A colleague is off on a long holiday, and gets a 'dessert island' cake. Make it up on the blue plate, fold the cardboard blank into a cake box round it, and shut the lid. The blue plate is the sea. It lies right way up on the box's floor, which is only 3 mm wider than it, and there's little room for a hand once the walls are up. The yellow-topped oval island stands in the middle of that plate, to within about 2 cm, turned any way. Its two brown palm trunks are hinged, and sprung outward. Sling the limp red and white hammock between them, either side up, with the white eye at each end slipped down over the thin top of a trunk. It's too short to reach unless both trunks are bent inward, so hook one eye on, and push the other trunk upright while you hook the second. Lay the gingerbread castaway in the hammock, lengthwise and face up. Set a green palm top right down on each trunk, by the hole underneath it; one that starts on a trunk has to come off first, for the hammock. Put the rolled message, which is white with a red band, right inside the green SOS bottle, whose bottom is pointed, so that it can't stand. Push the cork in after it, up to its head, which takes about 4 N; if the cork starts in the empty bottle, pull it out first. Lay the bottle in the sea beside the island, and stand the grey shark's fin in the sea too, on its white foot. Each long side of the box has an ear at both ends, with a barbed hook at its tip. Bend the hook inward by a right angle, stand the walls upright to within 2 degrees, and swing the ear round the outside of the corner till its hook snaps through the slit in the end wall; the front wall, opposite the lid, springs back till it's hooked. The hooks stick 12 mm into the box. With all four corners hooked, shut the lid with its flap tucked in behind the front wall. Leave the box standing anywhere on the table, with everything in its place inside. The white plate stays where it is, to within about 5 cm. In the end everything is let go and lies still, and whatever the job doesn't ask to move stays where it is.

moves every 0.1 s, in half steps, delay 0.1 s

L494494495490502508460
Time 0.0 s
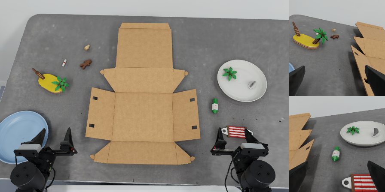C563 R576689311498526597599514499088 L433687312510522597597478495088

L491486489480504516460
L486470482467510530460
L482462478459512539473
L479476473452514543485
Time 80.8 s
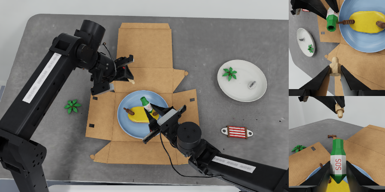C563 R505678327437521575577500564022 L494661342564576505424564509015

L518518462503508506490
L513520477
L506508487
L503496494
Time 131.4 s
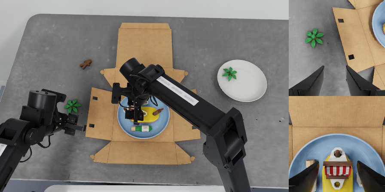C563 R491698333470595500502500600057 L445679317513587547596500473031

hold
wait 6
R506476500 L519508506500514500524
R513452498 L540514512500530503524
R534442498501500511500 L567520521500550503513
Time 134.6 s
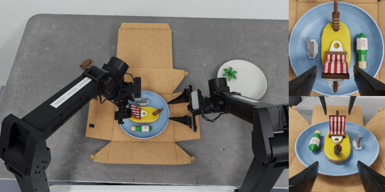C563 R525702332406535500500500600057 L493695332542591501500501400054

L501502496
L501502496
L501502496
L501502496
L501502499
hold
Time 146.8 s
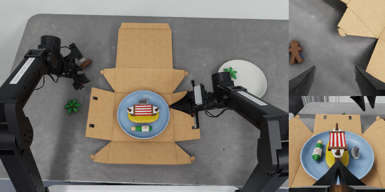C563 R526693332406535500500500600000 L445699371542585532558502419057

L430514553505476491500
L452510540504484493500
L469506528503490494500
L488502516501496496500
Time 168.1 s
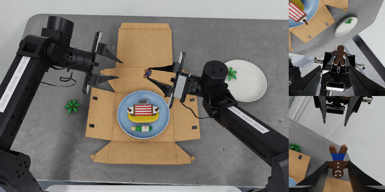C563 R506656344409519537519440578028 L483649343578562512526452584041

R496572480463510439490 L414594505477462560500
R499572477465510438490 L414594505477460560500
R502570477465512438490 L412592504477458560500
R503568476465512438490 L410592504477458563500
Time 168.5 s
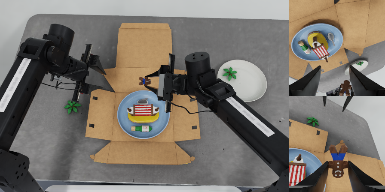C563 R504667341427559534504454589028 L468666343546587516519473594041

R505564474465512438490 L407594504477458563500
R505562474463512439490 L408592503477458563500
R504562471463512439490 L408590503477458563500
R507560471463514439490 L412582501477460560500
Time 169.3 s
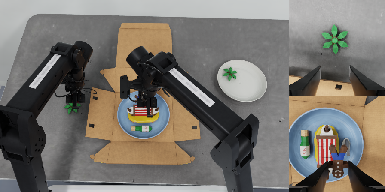C563 R503685336487599510498490599028 L442695345481598498487500599041

R510520480483506477490 L483502495498494511500
R506510487490502488490 L490498496497498506500
R505506488493500493490 L490498496497498506500
R501504490 L491498495
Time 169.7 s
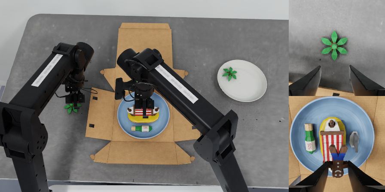C563 R504688334500600503500497600028 L440696346477597497484499599041

R500504492 L491498495
R501506493 L491498495
R501506493 L491500495
R501506493 L491500495
R501506493 L491500495
R501506493 L491500495
R501504493 L491500495
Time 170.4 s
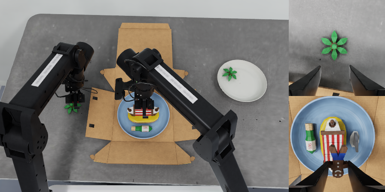C563 R504688334501600503500497600028 L440696345476597497483499599041

R501504493 L493500496
R501504493 L497498497
R500504494
R498502496
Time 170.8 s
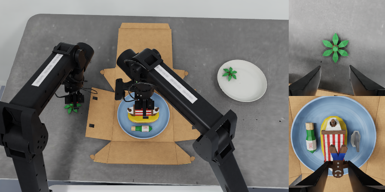C563 R505688334501600502500498600028 L439696345475597495483500599041

R498500496
R500502494
R500504494
R500502494
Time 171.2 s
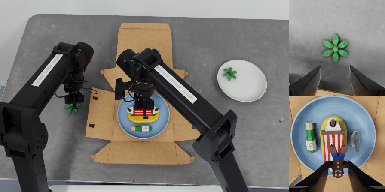C563 R505688334501600502500498600028 L439696345475597495483500599041

R500502494
R498502496
R498500496
R500500494
R500504494
R500502494
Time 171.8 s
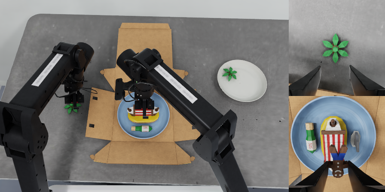C563 R505688334501600502500498600028 L439696345474597495483500599041

R498500496
R498500496
R500502494
R500504494
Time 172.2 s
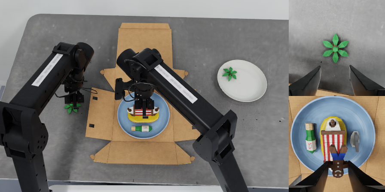C563 R504688334501600502500498600028 L439696345474597495483500599041

R500502494
R500502494
R500502494
R498500496
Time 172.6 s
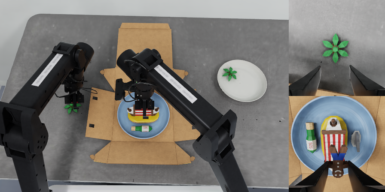C563 R505688334501600502500498600028 L439696345474597495483500599041

R498500496
R498500496
R500502494
R500504494
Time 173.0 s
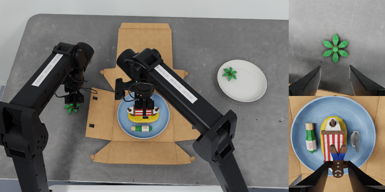C563 R504688334501600502500498600028 L439696345474597495483500599041

R498522493500498500490
R495536490500496500490
R493536496503494503490
R493528499502494504490
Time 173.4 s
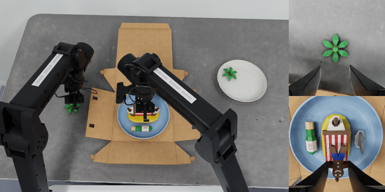C563 R505694333502600501500499600028 L439696345474597495483500599041

R492518500
R493516499
R494508497
R496500496
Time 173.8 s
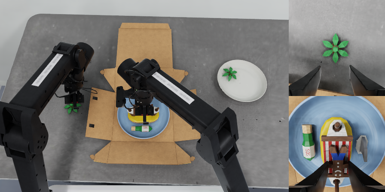C563 R504698333502600502498498600028 L439696345474597495483500599041

R496498496
R496498496
R496498496
R496498496
R496498496
R496498496
R496498496
R496498496
R496498496
R496498496
R496498496
R497498497
hold
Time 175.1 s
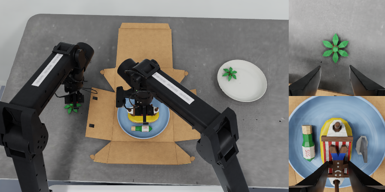C563 R504698333501600502498498600028 L439696345474597495483500599041

R500500497500500500514
R500500497500500500509
R500498500500500500507
R500498500
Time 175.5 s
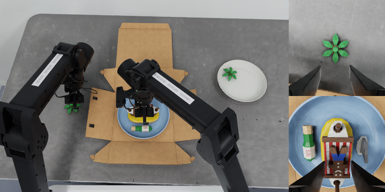C563 R504698333501600502498498600037 L439696345474597495483500599041

hold
hold
hold
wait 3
R501478499 L490518499500500500483
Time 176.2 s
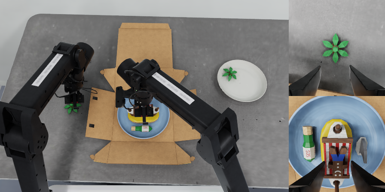C563 R504697333500600502497498600037 L439696345474597495483500599041

R501454499 L483536498500502500483
R520442505501504501500 L479548497501502499490
R542444511499508501500 L476548500
R579470529500518506500 L482538502
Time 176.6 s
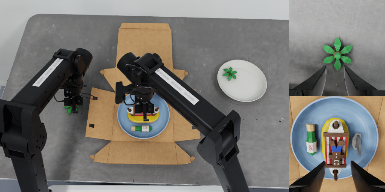C563 R505689333499600503499497600037 L437703344474596494483501599026

R605496542505524510500 L490528505
R614512553508526512500 L494522503
R607512557512526514500 L494522500
R606510556511526515500 L494514500
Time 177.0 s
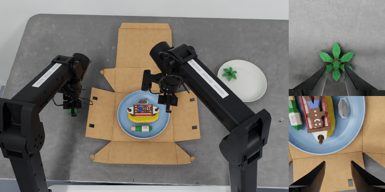C563 R529688341494600505517496598037 L435709344475597496483500599026

R606510556511524515500 L496506502
R607510555509524514500
R607510555510524512500
R609510553510524512500
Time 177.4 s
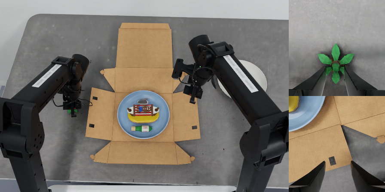C563 R551691351488599512535493593037 L434710344475597496483500599026

R609510553511524515500
R609510553511524515500
R609514553509524514500
R609512553508524512500
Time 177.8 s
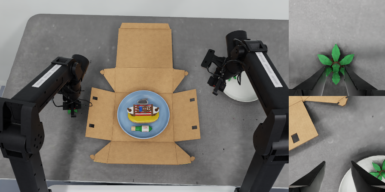C563 R570693359483597519550492586037 L434710344475597496484500599026

R611512553508526512500
R601512546508524512500
R590510541506520511500
R561506531506514508500
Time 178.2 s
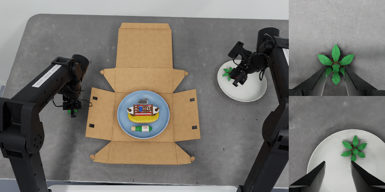C563 R593695370480594527566492575037 L434710344475597496484500599026

R540506518503508506500
R517504511502504504500
R504504504
hold
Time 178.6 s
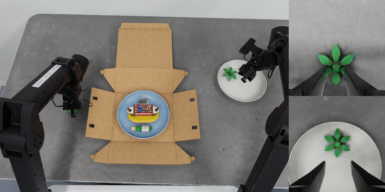C563 R598696372479593530569492572037 L434710344475597496484500599026

hold
hold
hold
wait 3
L500500500500500500475
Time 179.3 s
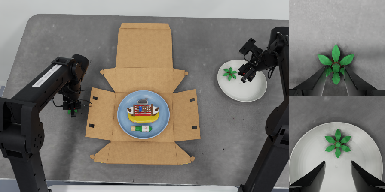C563 R598696372479593529569493572037 L434710344475597496484500599026

L500500500500500500475
L500500500500500500488
L501500501500500500491
L501500501500500500491
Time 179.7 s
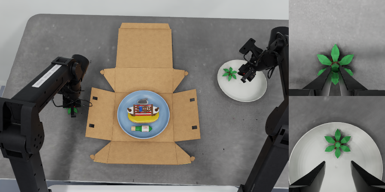C563 R598696372479593530569493572037 L434710344475597496484500599010

L500500500500500500491
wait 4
L503478500
L503456500
L515428495501504499491
L528412487503510497491
L546400480501516493491
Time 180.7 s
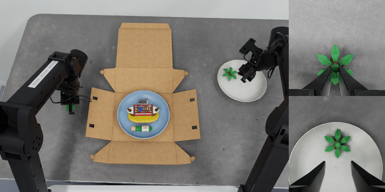C563 R598696372479593530569493572037 L436699344475597498486498599010

L560394476500520492491
L582412467501528487491
L600434459501534484491
L616464459502540483491
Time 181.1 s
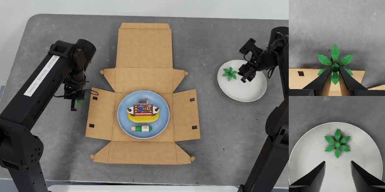C563 R598696372479593530569493572037 L450682339481598504503497600010

L620484461503542481491
L623496460506542481491
L623502463506542481491
L612512469506538481491
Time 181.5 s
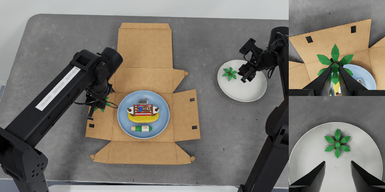C563 R598696372479593530569493572037 L474681331493599510531492595010

L598522473505532483491
L573518480504524487491
L550512489504516490491
L527506495501508493491
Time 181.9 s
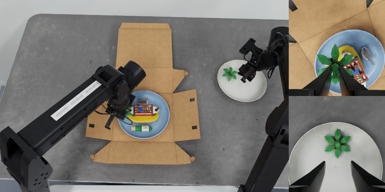C563 R598696372479593530569493572037 L488685327503599513546487588010

L513504498
L507500498
L506500500
L506500500
L506498500
L506498500
L506498500
L506498500
L506498500
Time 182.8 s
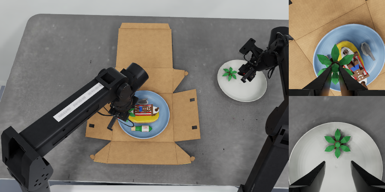C563 R598696372479593530569493572037 L489685326504599513547487587010

L504498501
hold
hold
L503498500
L504498501
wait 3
L497498519
L492500536497502497491
L490508534
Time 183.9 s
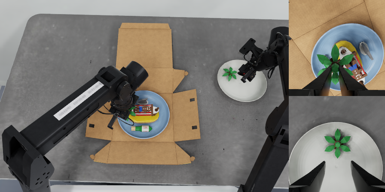C563 R598696372479593530569493572037 L489685329505599513547487587010

L494514524
L501516511
L507516504
L506516500
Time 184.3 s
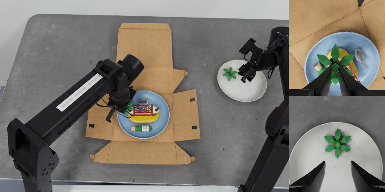C563 R598696372479593530569493572037 L488688333505599511547487588010

L504520498
L506518497
L507518498
L504512498
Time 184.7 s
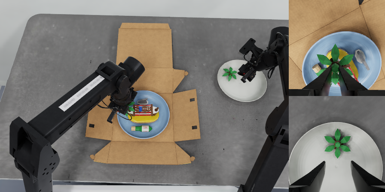C563 R598696372479593530569493572037 L488690333505599511547488587010

L501508501
L501504501
hold
L500502500500500500515
L500502500500500500515
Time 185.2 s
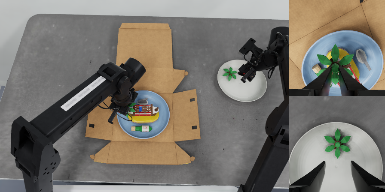C563 R598696372479593530569493572037 L489691333505599511547488587012

L500502500500500500511
hold
hold
hold
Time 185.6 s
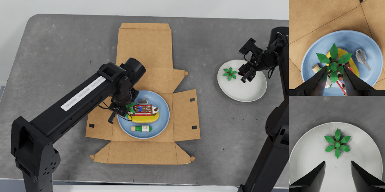C563 R598696372479593530569493572037 L489691333505599511547488587023

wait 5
R495516509500500500487 L500478497500500500513
R487532518500500503487 L498454496500500500513
R478544524500498503493 L478442485506510497508
R474544525 L458446475511522494500
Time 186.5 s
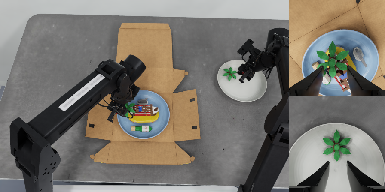C563 R597701375478593529569494572025 L488686332507599512549486586035

R481532521 L436480466524540489500
R489524515 L421514468533554484500
R493520510 L419528470539562481500
R492520509 L424524477543566480500
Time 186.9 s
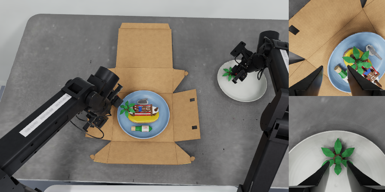C563 R594707377477593530569494572024 L472687323520595522569470566035

R493512507 L425522475543566480500
R496504504 L425522472544568481500
L431520472543566482500
L435516473542564484500
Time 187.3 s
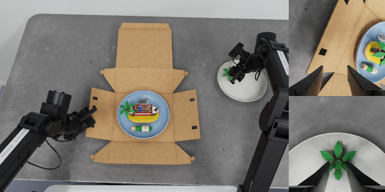C563 R594709378477593529569494572024 L457693316539587531581452533035

L455508481533550487500
L472502486528538490500
L490496493517524494500
L499494499508512497500
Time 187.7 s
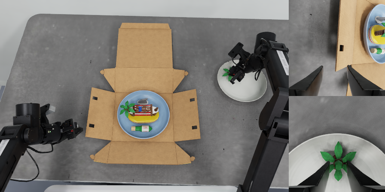C563 R593709378477593529568494573024 L447697312554578532582442502035

L506492503507506498500
L504490504506504497500
L504490504506502497500
L504490504
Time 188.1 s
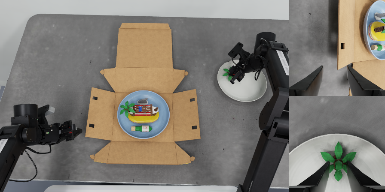C563 R593709378477593529568494573024 L447697312555578531582442500035

L504490504
L504492504
L504492504
L504490504
L504490504
L504492504
L504492504
L504492504
L503492506
L503490506
L503492503
L503494503
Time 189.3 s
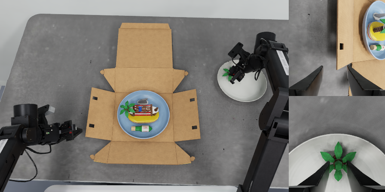C563 R593709378477593530568494573024 L447696312555577532581442499035

L503494503
L503494503
L503494503
L503494503
L503494503
L500496503
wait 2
R500500500501500501475
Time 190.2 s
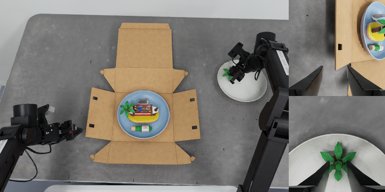C563 R593709378477593530569494573024 L448696312556576533581441499035

R500500500501500501475
R500500500501500501489
R500500500499500501490
R500498500499500501490
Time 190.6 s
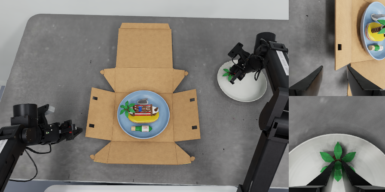C563 R593709379477593530568493573010 L448696312556576533581441499035

R500500497499500501490
R498504496
R498504496
hold
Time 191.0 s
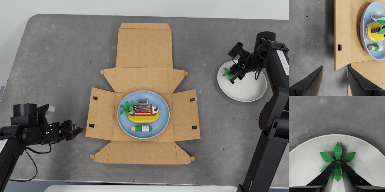C563 R593709378477593530568493573010 L448696312556576533581441498035

hold
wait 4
R500478500
R499456499
R484434488501496501490
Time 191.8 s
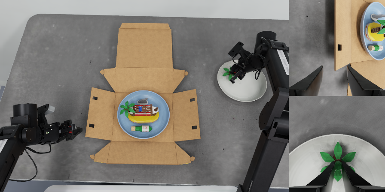C563 R593705379477593530569494573010 L448696312556576533581441498035

R468424476499490501490
R443412467499482501490
R430410458497478503490
R413422447497472506490
